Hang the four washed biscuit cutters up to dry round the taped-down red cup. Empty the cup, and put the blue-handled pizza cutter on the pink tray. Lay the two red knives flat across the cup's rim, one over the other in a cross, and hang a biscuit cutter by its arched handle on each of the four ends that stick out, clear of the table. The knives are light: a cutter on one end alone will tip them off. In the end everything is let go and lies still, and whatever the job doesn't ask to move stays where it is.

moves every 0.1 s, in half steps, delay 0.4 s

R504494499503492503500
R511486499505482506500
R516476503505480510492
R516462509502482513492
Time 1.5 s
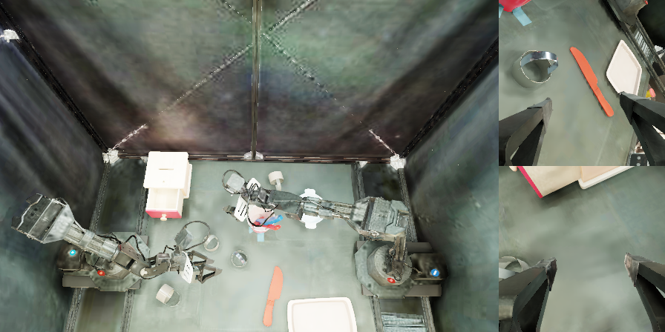C563 R484776358431567525540507592062 L481772300588546512544430444061

R518452510503482516491
R519450506503478516495
R524452503503474516495
R527452502503470516500
R531454501505468518500
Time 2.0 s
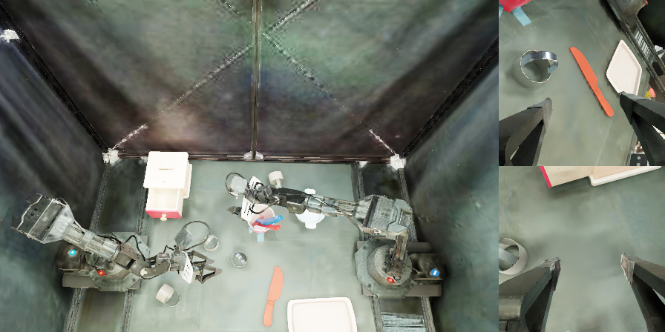C563 R487777357426565517523501597054 L481772300588546512544430444061

R535456503507464519500
R537454501507462519500
R538456499507460517500
R538456499507460517500
R540458500509460518500
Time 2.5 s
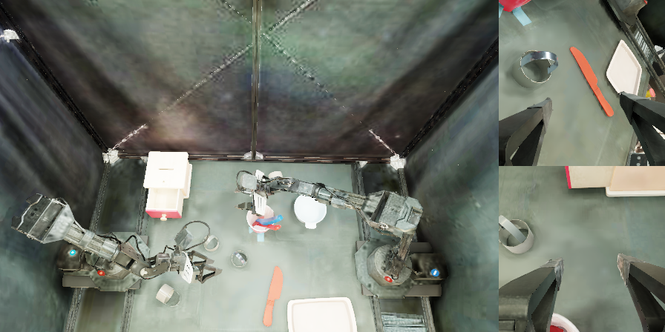C563 R492772357419559501498495600048 L481773300588546512544430444061

R538456499511458518500
R537456501511458518500
R537460501511458518500
R537470501510458516500
R539478502510458516500
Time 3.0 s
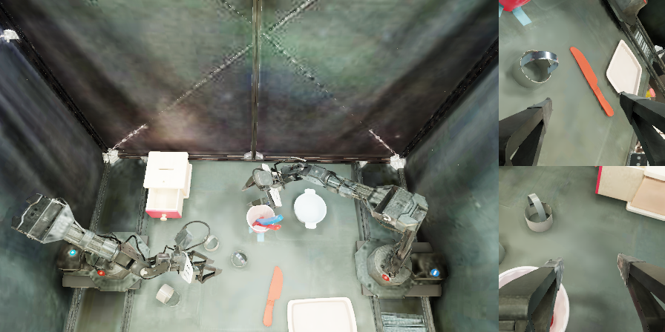C563 R501767357417551476464485592048 L481773300588546512544430444061

R541482502510456516500
R541482502510456516500
R543482503510458514500
R541482502510458514500
R543484503510458514500
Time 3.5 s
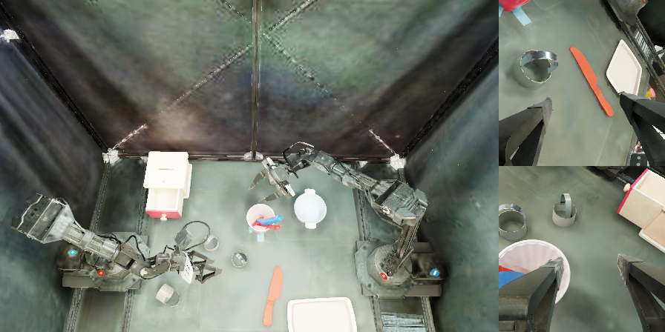C563 R509762357423546457441473576048 L481773300588546512544430444061

R529488503505472510500
R527490502503474509500
R525492501505474510500
R527494502505474510500
R518492503503484505500
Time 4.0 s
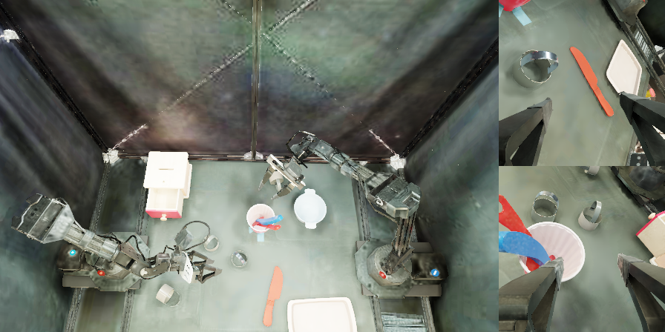C563 R519760357437544437423460549048 L481773300588546512544430444061

R513494504503486505500
R514496502502486507500
R518498503502484507500
R518498503504484508500
R518498503504484508500
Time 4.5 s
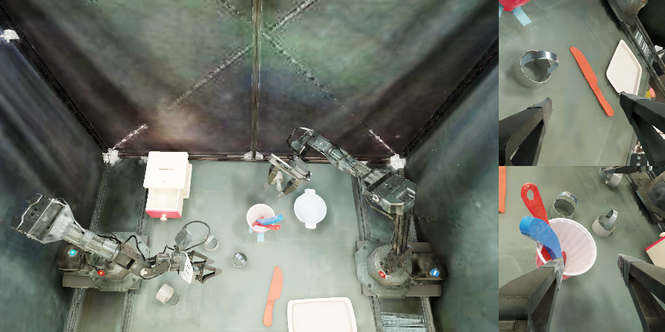C563 R523760357445545429418455536048 L481773300588546512544430444061

R511496504501490504500
R506494502
R501494503
R501492503
R501492503
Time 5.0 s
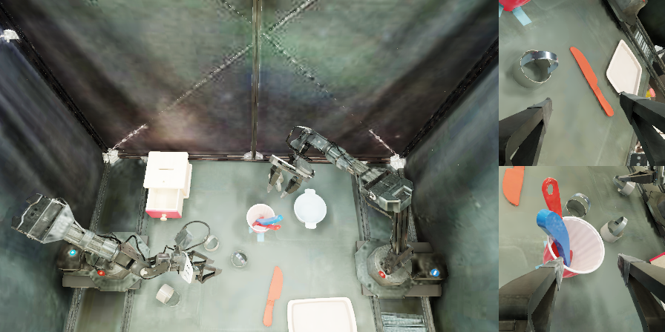C563 R526761356453545425416451523048 L481773300588546512544430444061

R501492503
R501492503
R499494502
hold
hold
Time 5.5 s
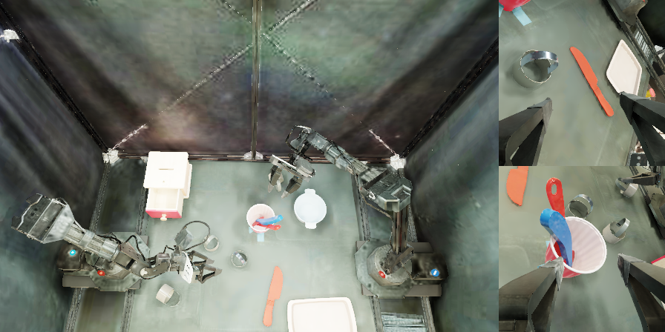C563 R526761357453545424416451523048 L481773300588546512544430444061

hold
hold
R510512488493512502500
R520522477487524502500
R529526469484534505500
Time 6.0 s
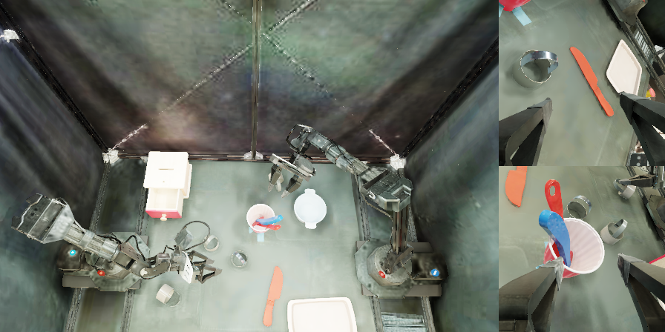C563 R526760357453544424416450523048 L481773300588546512544430444061

R532522464483536507500
R527522460484536505500
R521524458484532505500
R503520457488524505500
R491522455491518503500
R473518452496510501500
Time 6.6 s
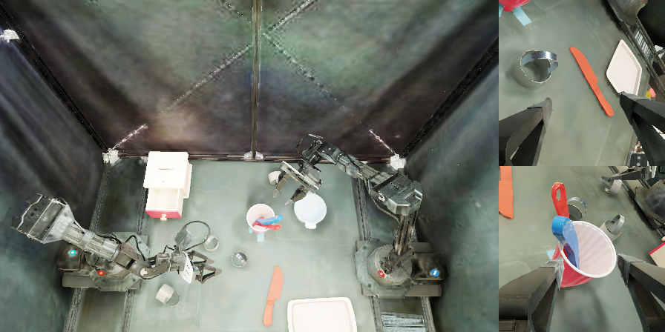C563 R530766352437535430424452544048 L481773300588546512544430444061

R459516443
R466510454
R479508466
R493504481
R500504487
